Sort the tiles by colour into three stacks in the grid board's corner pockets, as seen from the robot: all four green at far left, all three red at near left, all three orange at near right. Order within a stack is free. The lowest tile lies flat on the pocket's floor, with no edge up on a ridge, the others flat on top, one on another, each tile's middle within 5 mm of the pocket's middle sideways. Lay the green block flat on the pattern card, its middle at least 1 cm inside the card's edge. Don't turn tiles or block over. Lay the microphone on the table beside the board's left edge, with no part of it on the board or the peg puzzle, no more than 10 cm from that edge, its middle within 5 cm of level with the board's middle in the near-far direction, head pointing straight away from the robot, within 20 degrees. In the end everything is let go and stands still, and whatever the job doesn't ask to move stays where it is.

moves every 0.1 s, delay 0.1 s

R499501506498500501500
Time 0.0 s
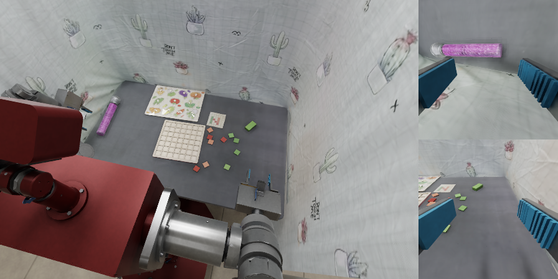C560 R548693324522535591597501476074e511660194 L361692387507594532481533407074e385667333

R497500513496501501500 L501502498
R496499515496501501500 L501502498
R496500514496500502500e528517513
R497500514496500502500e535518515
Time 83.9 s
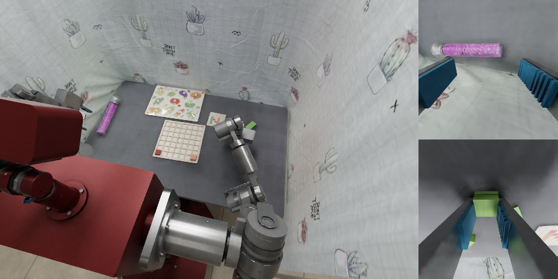C560 R533725381511594532405501530023e538673298 L361692387507594532481533407074e385667333

R491482519500489500490
R492486517500488500490
R493491513500488500490
R496495508500487500490
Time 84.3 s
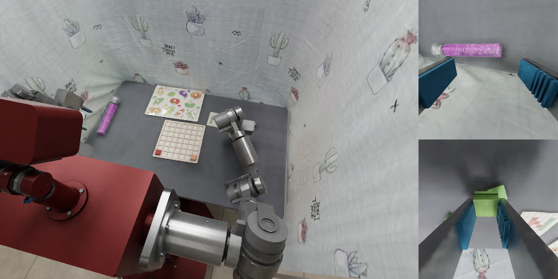C560 R530719388506594533401501516023e538668303 L361692387507594532481533407074e385667333

R498497505501488500490
R498499503500488500490
R498500502500488500490
R498501502500488501490e500501500
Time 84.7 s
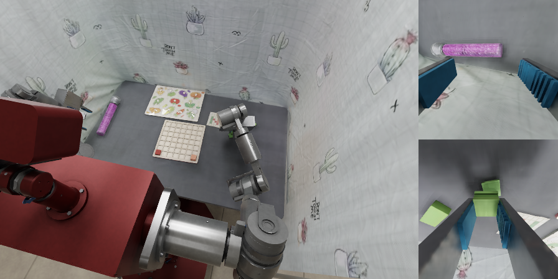C560 R528718390499594533400501496023e540667305 L361692387507594532481533407074e385667333

R498503501500488500490e500501500
R498503500500491500490
R499503499500493500490
R499503499500497500490
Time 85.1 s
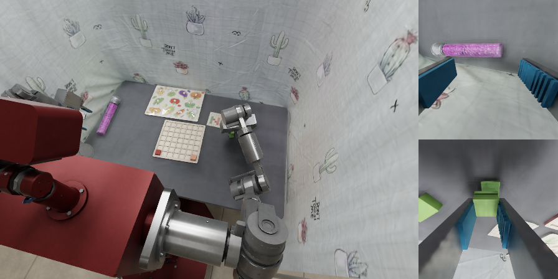C560 R528719390494594533402500480023e541666305 L361692387507594532481533407074e385667333

R499504499
R499504499
R499503499
R499502500
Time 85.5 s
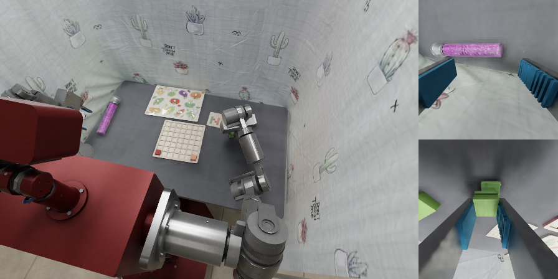C560 R527720390493594533402500478023e541667304 L361692387507594532481533407074e385667333

R500502500
hold
hold
hold
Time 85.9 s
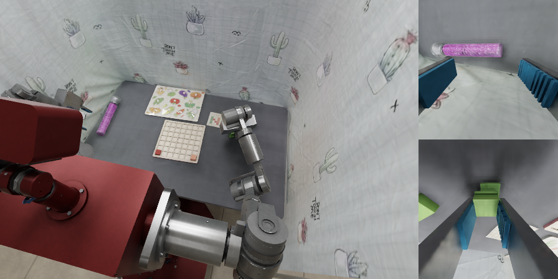C560 R527721390493594533402500478023e541667304 L361692387507594532481533407074e385667333

hold
R499503500
R498505500
R498506499
R498507499
R498506499
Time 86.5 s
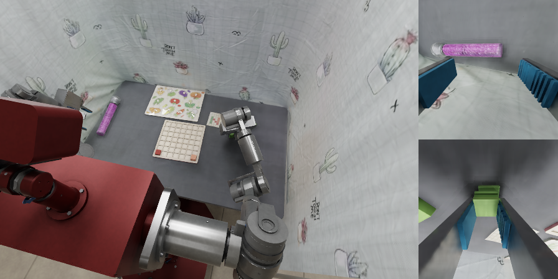C560 R527723390493594533402500478023e540668304 L361692387507594532481533407074e385667333

R499503499
R500501500500500500514
R500501500500500500512
hold
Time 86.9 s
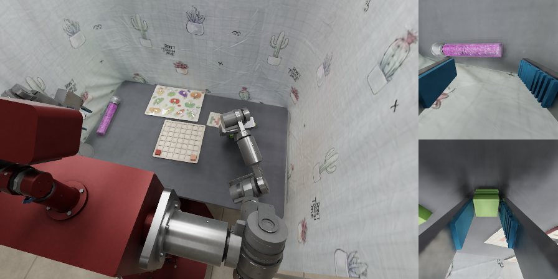C560 R526724389493594533402500478033e540668303 L361692387507594532481533407074e385667333

hold
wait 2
R499500501
R499500503
R500502502
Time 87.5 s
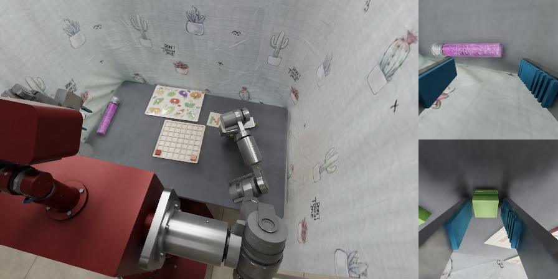C560 R526725389493594532402500478035e540668303 L361692387507594532481533407074e385667333

R500505500
R500503500500500500479
R500500500500500500479
R499500500500500500491
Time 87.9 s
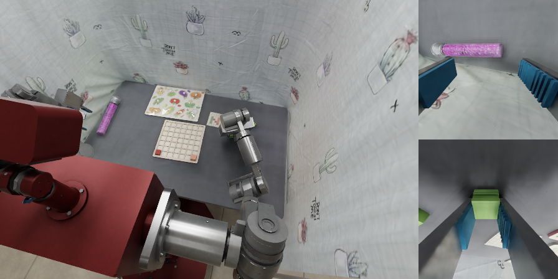C560 R526726390493594533402500479023e540668303 L361692387507594532481533407074e385667333

R499500500500500500491
R500500500500500500491
R500495501
R499490501
R488485500
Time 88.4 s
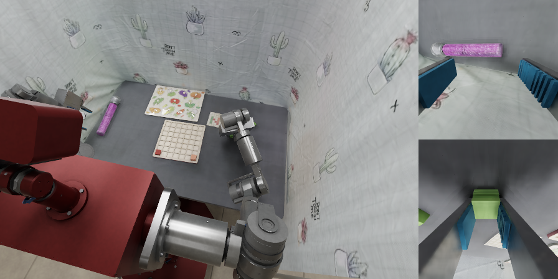C560 R526725390493594532402501478023e539668304 L361692387507594532481533407074e385667333

R477481500
R466476499
R459472499
R459473499
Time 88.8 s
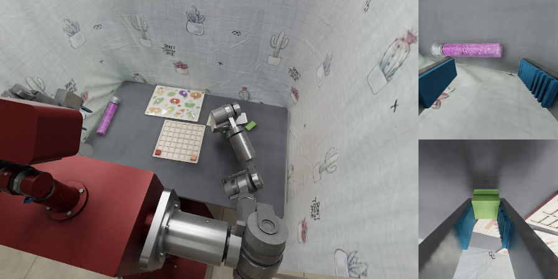C560 R515716390493594532402500479023e535666307 L361692387507594532481533407074e385667333

R461474499
R470481500
R480487500
R485492499
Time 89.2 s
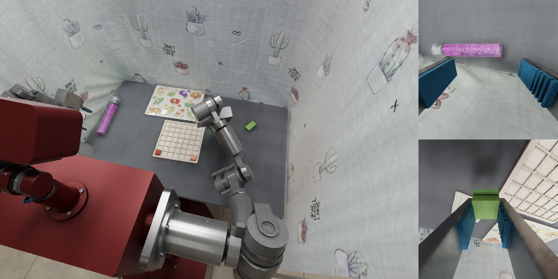C560 R500706390493594533402500478023e526662311 L361692387507594532481533407074e385667333

R486494500
R486495500
R488495500
R488497500
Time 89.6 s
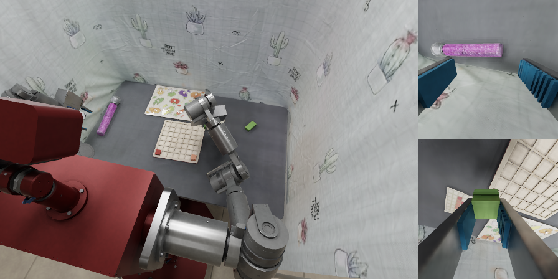C560 R494703389493594533402500478023e523660313 L361692387507594532481533407074e385667333

R486499500e500495503
R486499499e501495503
R488499500
R488501500
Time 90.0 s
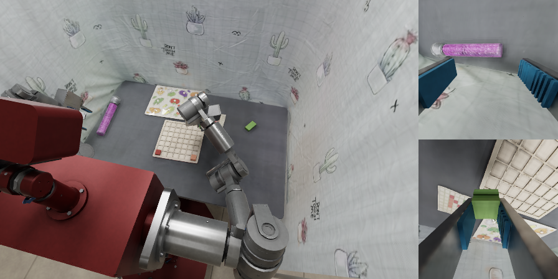C560 R489703389493594532402501478023e521658314 L361692387507594532481533407074e385667333

R487503500
R487503500
R487503499e499496502
R488504499e501496502
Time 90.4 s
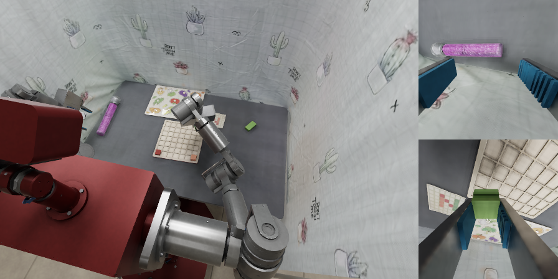C560 R483704389493594532402500478023e518658314 L361692387507594532481533407074e385667333

R488506500
R487506500
R488505500
R488505500
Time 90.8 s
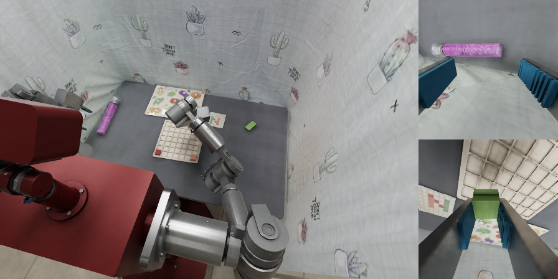C560 R478706389493594533402500478023e517656315 L361692387507594532481533407074e385667333

R488505500
R487505499e499496502
R488506499e500495503
R488506500500500500490
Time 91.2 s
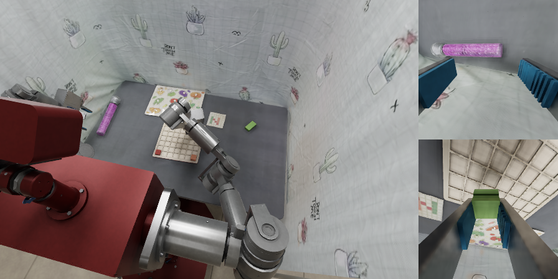C560 R472709388493594532402500478023e514656315 L361692387507594532481533407074e385667333

R488505500
R488505499
R488505500
R488506500
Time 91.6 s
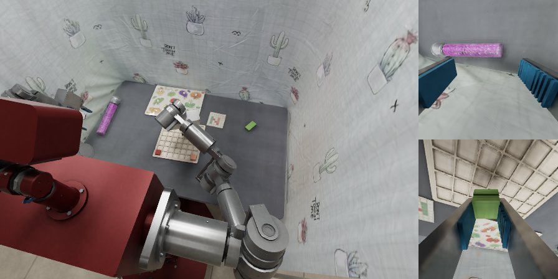C560 R468711389493594532402500479023e511654315 L361692387507594532481533407074e385667333

R488506499e497495502
R489505499e498494503
R491504500
R493504500
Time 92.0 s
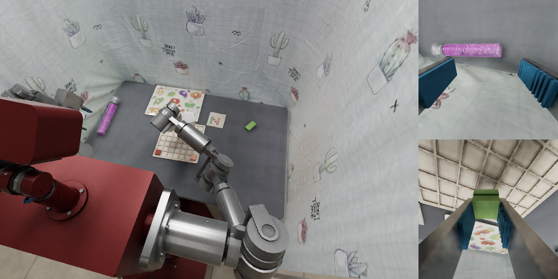C560 R463714388493594532402500479023e509653316 L361692387507594532481533407074e385667333

R493503500
R493503500
R494503500
R496502500
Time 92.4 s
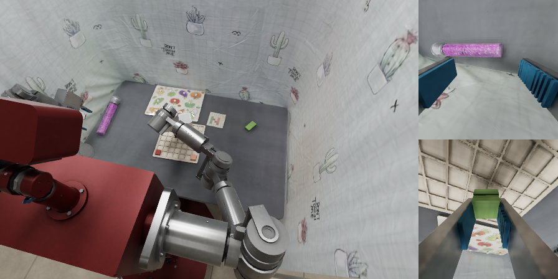C560 R460715388493594532402500479023e508650317 L361692387507594532481533407074e385667333

R497503500
R496503500
R496502500
R497503500
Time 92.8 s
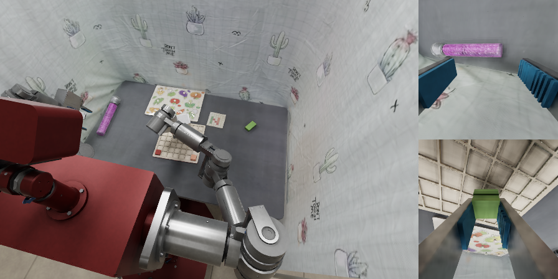C560 R458717388493594532402500479023e507649317 L361692387507594532481533407074e385667333

R498503499
R498503499
R499502500
R500502499
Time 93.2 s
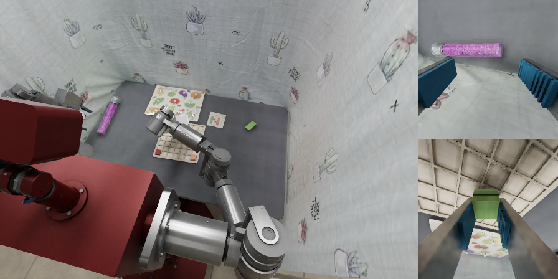C560 R457718388493594532402500479023e507648318 L361692387507594532481533407074e385667333

R501503499
R501504499500501500490
R502503499
R501503499
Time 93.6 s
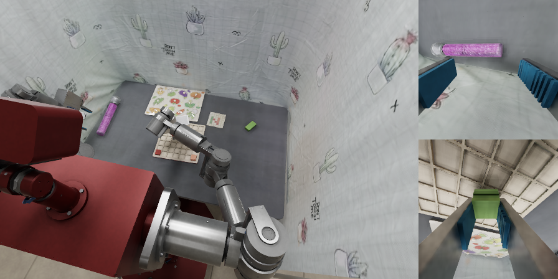C560 R457718388493594533402500479023e507648317 L361692387507594532481533407074e385667333

R501504499
R501504499
R502503500
R501502500
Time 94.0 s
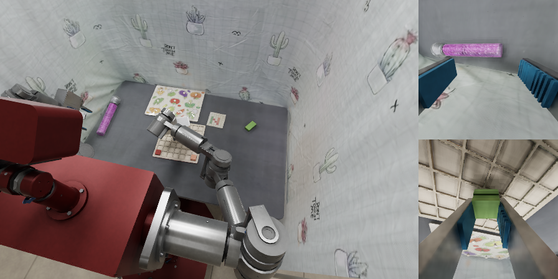C560 R458720388494594533402501480023e508649317 L361692387507594532481533407074e385667333

hold
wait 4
R500502499
R500504498
R502506498
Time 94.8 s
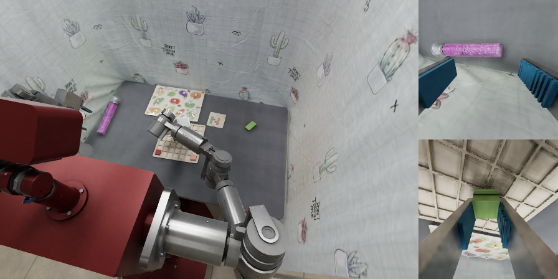C560 R458721387494594533402501479023e508650317 L361692387507594532481533407074e385667333

R503507499
R502504499
R501502499
R501502500
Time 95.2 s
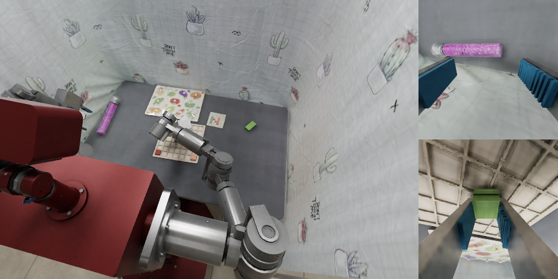C560 R459723387494594533402500479023e509651316 L361692387507594532481533407074e385667333

R501501500500500500515
R500501500500500500515
R501501500500500500506
hold
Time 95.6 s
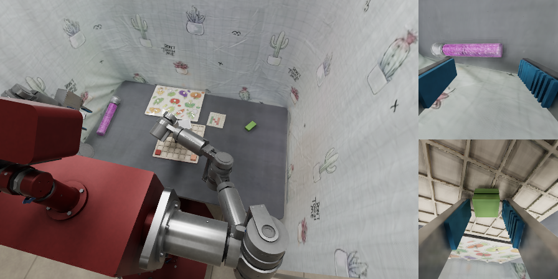C560 R459724387494594533402500479037e509652316 L361692387507594532481533407074e385667333

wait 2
R500496500
R500492500
R500485500
R500479500
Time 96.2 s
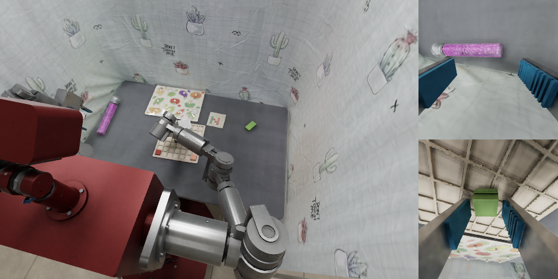C560 R459722386494594533402501479037e510651317 L361692387507594532481533407074e385667333

R500488500
R500498500
R500500500
hold
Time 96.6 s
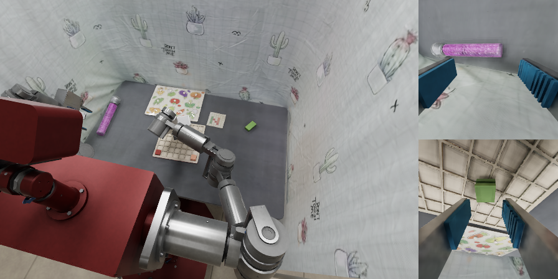C560 R459717387493594533402500479037e511649318 L361692387507594532481533407074e385667333

R510492502501502500517
R518485503501504500517
R531478506501504500500
R540473507501504501500
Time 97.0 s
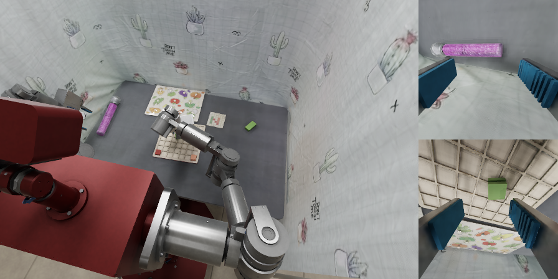C560 R464713387494594534402501482054e515649318 L361692387507594532481533407074e385667333

R545471508501504500500e528502501
R544471509501504500500e522502499
R543473508501505501500
R543473507501504500500
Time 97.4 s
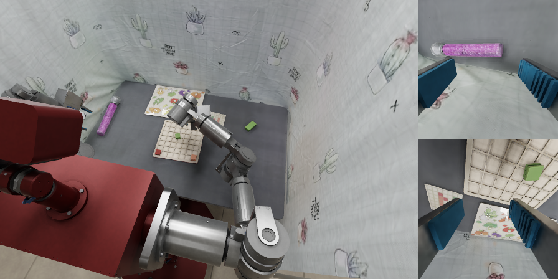C560 R483700391496593536401500489054e527649319 L361692387507594532481533407074e385667333

R534478506501504500500
R525484505501505500500e504503498
R518489503501504500500e497507497
R512493503501504500500
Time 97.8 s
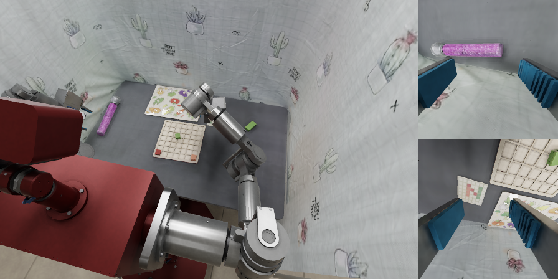C560 R497691393499593538400500495054e534647319 L361692387507594532481533407074e385667333

R512495502501504500500
R512495502501504500500
R513496502501504500500
R513497502501504500500e497508497
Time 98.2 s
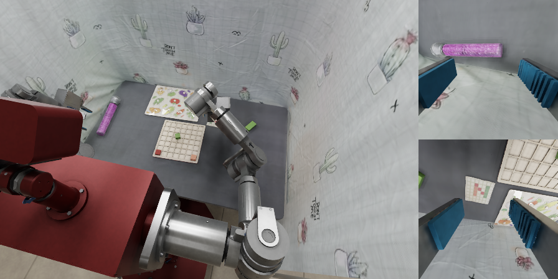C560 R501690394501592538400501501054e534648319 L361692387507594532481533407074e385667333

R514498503501504500500e495509497
R511499502501504500500
R512500502501504500500
R514501502501504500500
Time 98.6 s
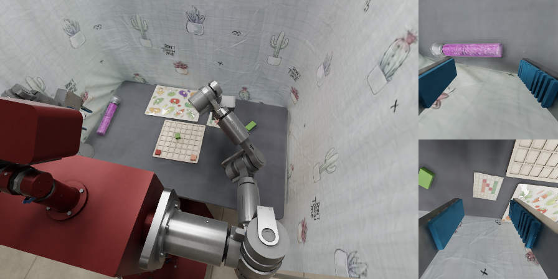C560 R507688395503591540400501507054e534650318 L361692387507594532481533407074e385667333

R514501502501504500500
R513502502501504500500e498507497
R513503502501504500500e496508496
R513504502501504500500
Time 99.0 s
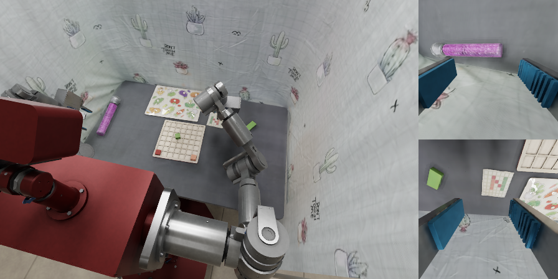C560 R513688396506591542401500513054e536652317 L361692387507594532481533407074e385667333

R513505502501504500500
R512505502501504500500
R511506502501504499500
R512507502501504499500
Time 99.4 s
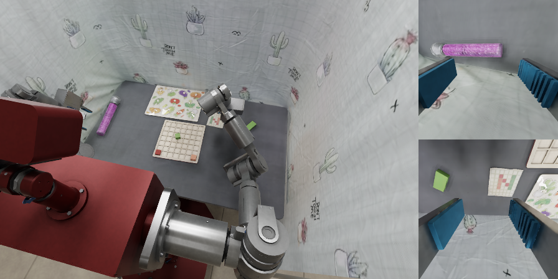C560 R518691397509590542402500519054e536654315 L361692387507594532481533407074e385667333

R512507502501504500500
R512507502501504500500e496508496
R511507502501504500500e495508496
R510507502501504500500
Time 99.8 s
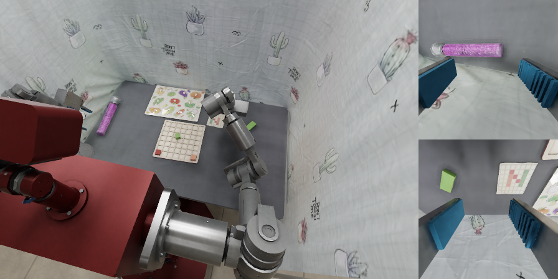C560 R524694398512589543403501525054e537656314 L361692387507594532481533407074e385667333

R511507501501504500500
R512507501501504500500
R511508502501504500500
R511507502501504499500
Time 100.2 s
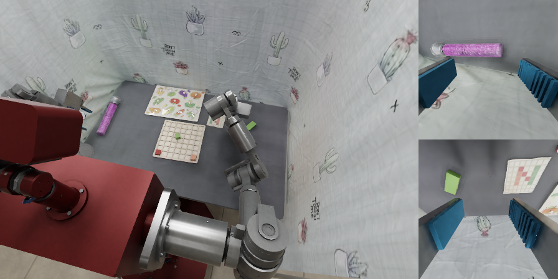C560 R528697399515589544405500531054e537658312 L361692387507594532481533407074e385667333

R512507502501504499500
R512507502501504500500
R511507502501504500500e496505497
R511507502501504500500e495505498
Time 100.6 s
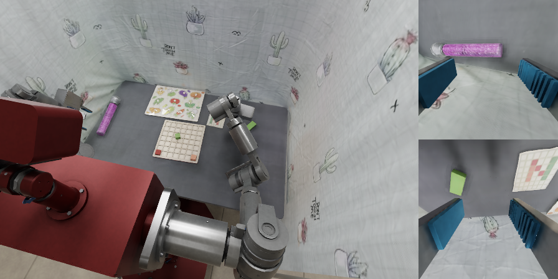C560 R533700399518588544407500537054e538660311 L361692387507594532481533407074e385667333

R511508502500504500500
R511507502500504499500
R511507501501504499500
R512507502501504500500
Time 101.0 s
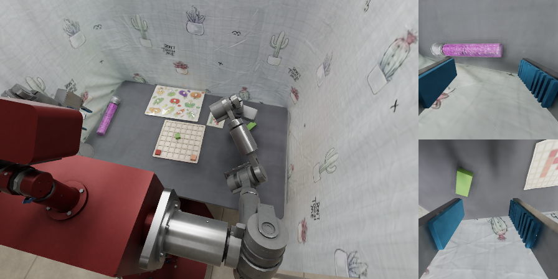C560 R538703400521587544409501542054e538661310 L361692387507594532481533407074e385667333

R512507502501504500500
R511506502501504499500
R511507501501504499500
R511508501501504500500
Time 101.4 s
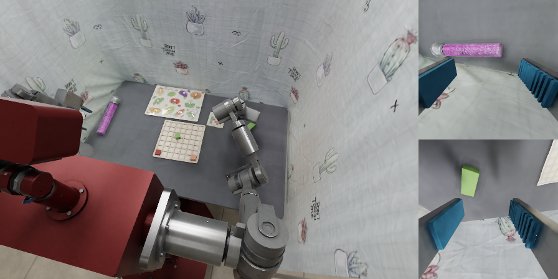C560 R543706401524587544412500548054e538662309 L361692387507594532481533407074e385667333

R512508502501504499500
R511507502501504499500e495503499
R510506502501504500500e495503499
R509506502501504500500
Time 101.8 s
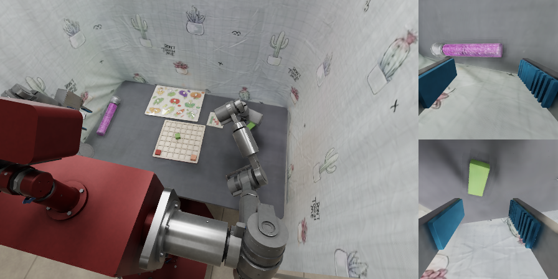C560 R548709402528586543415501553054e538663309 L361692387507594532481533407074e385667333

R509506501501503499500
R507506501500502499500
R507505501500503500500
R505503501
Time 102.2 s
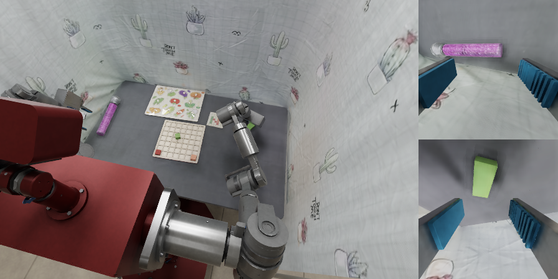C560 R552712402531585542418501557054e537663308 L361692387507594532481533407074e385667333

R504503501501504499500
R505503501501507499500
R503502500501504499500
R503502501501503499500
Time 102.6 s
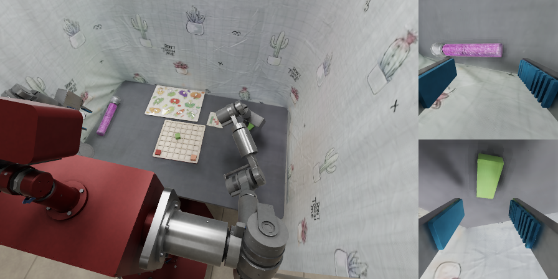C560 R554714402534585541422501563054e536663309 L361692387507594532481533407074e385667333

R504503501501505499500
R503502501501505499500
R503503500501505499500
R503503500501505499500
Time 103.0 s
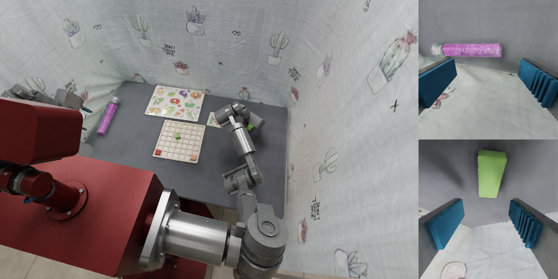C560 R555715402538583540427501568054e535663309 L361692387507594532481533407074e385667333

R502503500501504500500
R502502501501503500500
R501502501
R499503500500502499500
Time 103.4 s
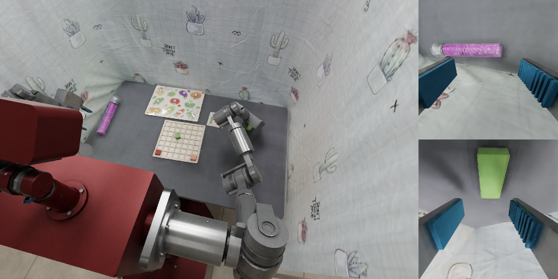C560 R556717402541583539431501572054e533662310 L361692387507594532481533407074e385667333

R499504500
R499502500
R499502499
R498504500
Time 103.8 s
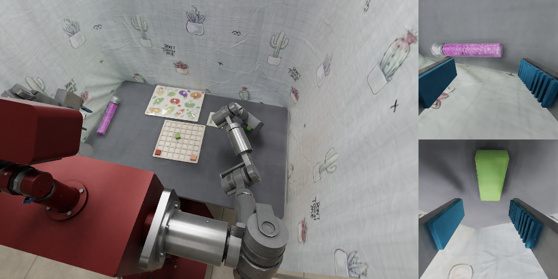C560 R556718402542582538432501574054e532662310 L361692387507594532481533407074e385667333

R498504500
hold
hold
hold
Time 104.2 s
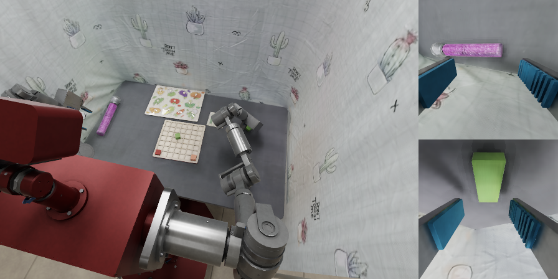C560 R555718403542582538432501573054e532663310 L361692387507594532481533407074e385667333

hold
R500503499
R501507498
R498510499
R496512499
R496510499
